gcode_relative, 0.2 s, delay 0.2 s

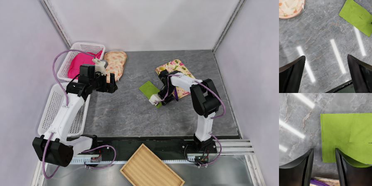R 293 -133 9, -22 26 -94, 78 63 0, 42. L 297 197 212, 63 -38 -68, -32 -92 21, 85. Camera -158 11 940, 49 2 -87, -1 -100 -3

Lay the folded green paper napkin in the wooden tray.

T1 G91 G1 X0.0 Y1.2 Z-0.4 A0.0 B-0.3 C0.0 S0.0
